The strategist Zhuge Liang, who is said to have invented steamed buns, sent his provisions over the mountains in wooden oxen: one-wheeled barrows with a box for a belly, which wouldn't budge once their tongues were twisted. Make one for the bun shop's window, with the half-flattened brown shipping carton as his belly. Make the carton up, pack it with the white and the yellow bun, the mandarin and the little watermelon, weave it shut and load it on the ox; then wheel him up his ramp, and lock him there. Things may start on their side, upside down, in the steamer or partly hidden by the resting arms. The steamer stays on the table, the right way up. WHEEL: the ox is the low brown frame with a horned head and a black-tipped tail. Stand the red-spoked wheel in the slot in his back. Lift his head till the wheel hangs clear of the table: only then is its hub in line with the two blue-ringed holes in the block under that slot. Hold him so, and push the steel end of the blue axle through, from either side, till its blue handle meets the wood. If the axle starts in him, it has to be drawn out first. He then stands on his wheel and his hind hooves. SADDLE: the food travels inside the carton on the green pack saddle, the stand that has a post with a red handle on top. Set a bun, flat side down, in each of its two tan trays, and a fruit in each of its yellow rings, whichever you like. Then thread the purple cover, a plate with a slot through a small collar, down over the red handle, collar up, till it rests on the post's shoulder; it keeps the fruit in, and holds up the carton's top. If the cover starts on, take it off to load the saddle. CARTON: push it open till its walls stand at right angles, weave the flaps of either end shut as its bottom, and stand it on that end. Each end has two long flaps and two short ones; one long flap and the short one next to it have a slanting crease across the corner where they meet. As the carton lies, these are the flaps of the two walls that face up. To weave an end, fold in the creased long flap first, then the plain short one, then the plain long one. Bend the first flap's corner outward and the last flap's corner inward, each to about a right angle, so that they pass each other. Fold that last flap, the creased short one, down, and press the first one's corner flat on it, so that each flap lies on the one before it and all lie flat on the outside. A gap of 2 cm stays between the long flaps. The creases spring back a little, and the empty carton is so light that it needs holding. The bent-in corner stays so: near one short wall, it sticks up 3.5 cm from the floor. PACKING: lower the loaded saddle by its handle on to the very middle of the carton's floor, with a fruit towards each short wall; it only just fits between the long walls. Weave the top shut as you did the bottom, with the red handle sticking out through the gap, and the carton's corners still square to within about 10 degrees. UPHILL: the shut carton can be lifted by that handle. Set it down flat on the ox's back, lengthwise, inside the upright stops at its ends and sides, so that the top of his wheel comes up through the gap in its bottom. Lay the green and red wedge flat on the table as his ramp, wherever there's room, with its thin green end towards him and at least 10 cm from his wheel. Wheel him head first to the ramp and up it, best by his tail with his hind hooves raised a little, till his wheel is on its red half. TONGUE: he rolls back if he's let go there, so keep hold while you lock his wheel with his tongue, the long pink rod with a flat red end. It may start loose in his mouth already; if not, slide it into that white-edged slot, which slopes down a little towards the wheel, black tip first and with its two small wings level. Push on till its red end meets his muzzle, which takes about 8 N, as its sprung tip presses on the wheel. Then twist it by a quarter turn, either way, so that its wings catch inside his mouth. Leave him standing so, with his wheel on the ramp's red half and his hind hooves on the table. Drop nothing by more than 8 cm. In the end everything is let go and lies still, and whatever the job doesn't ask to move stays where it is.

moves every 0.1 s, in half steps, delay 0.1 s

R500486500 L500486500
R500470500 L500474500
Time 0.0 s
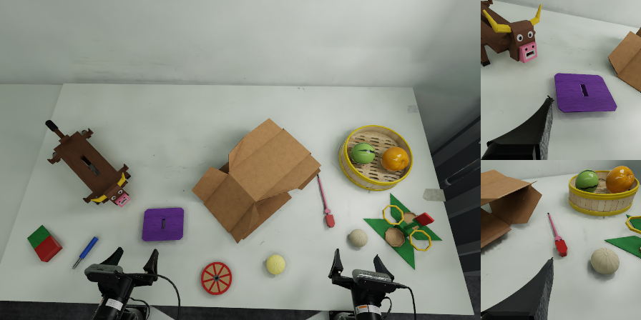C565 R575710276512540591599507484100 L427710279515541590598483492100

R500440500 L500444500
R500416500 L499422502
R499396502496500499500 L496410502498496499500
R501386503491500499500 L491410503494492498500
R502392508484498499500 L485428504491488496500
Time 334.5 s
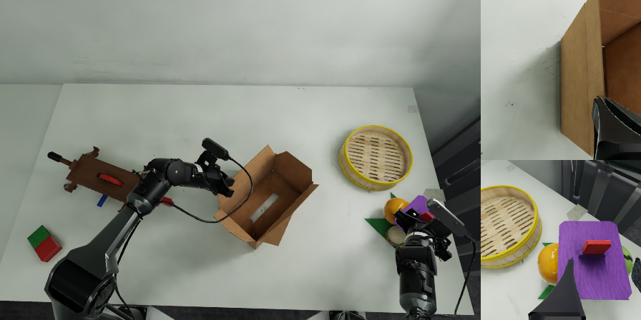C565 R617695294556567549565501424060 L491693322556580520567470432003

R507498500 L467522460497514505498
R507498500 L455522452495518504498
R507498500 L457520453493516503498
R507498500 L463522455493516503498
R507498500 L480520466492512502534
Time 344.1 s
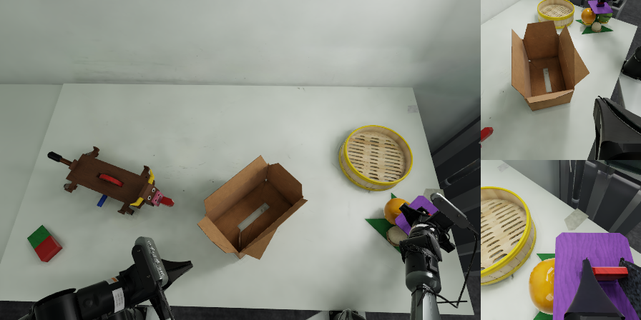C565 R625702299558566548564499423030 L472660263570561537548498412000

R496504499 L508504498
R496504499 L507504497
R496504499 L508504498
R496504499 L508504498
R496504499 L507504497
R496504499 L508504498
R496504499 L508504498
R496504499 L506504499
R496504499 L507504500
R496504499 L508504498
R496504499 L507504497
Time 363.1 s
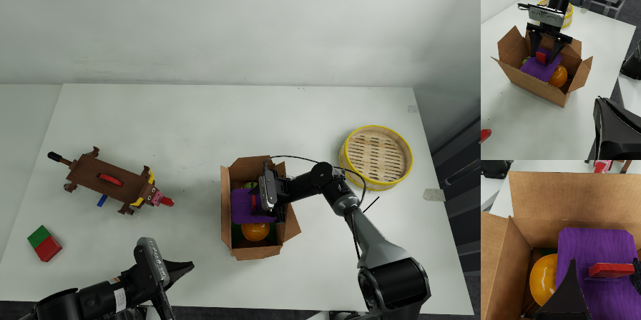C565 R505701308427568494491499600055 L473660263571561536547498412000

R495494494502494504500
R495494494501494503500
R499480494502498504500
R503468495503500502500
R511444495508504503500
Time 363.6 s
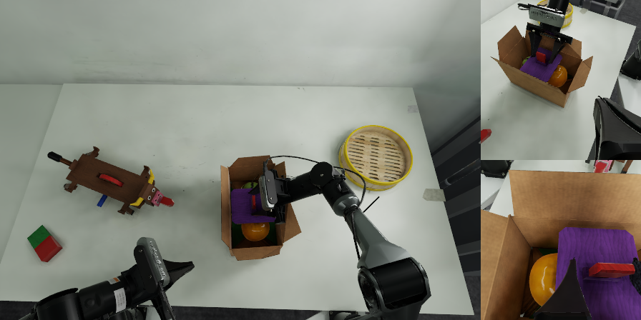C565 R505701308427568494490498600055 L473660263571561536547498412000

R517422497510506502500
R520414499512508504500
R520418499510508502500
R528440502506512502500
R535458505503514502500
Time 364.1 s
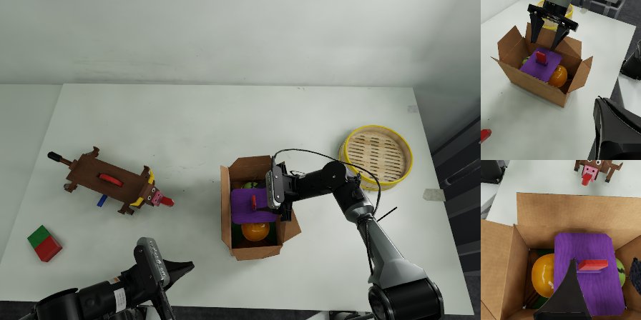C565 R510688309427568504498492600055 L473660263571561536547498412000

R554472513500522500500
R569480516498528499500
R578486517496534499460
R582488518497536498460
R563488514498528499460
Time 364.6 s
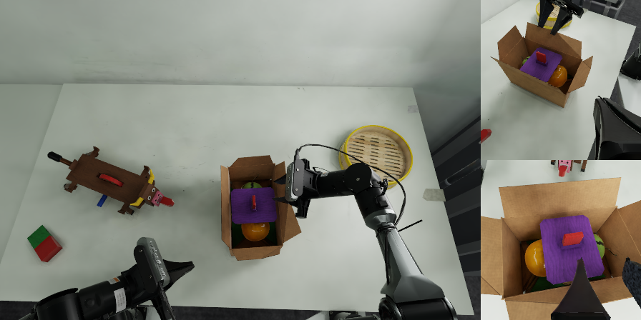C565 R524685313431570517518494598021 L473660263571561536547498412000

R559492517498528499479
R561498518497528498500
R552510519496526499500
R541520518497520501500
R514536515496510502500
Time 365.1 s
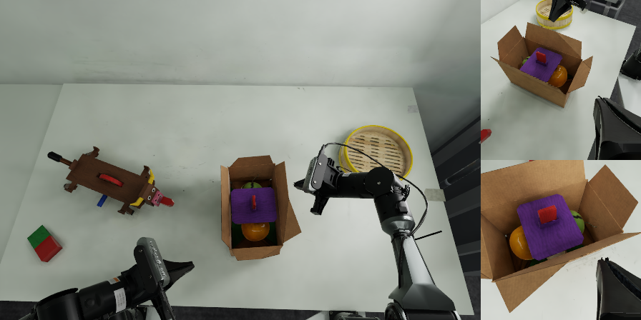C565 R536687317437572527536497593000 L473660263571561536547498412000

R494548513496502502500
R478546511
R470538508498496503500
R453512504499494504500
R441492501501496506500
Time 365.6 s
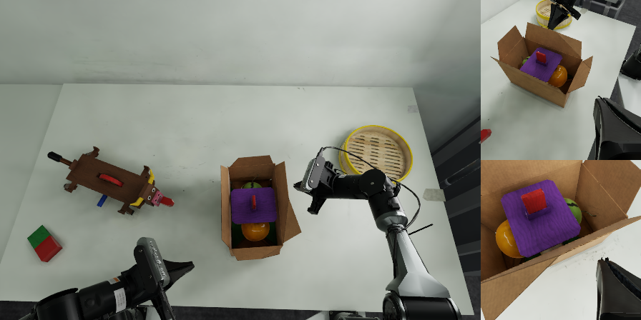C565 R534696318438574526538500592000 L473660263571561536547498412000

R428486499501498506500
R421486501
R421500501
R421512501
R434530500
